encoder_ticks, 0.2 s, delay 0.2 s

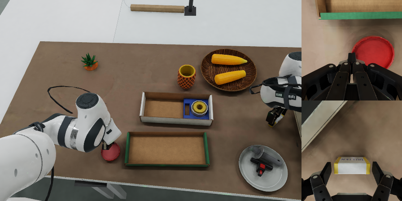R joints -1 9 -3 -129 -9 128 142, 488 -437 32, -16 -14 -98, -68 73 1, 78. L joints -7 -18 -15 -164 -11 144 76, 333 280 28, 0 0 -100, -100 -5 0, 3. Camera -4 16 949, 52 10 -85, 10 -99 -6
2033,2146,2018,582,1944,3500,3665,78,1964,1838,1873,184,1926,3690,2913,3

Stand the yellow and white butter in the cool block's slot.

2033,2138,2017,577,1943,3499,3664,78,1964,1838,1873,184,1926,3690,2913,0
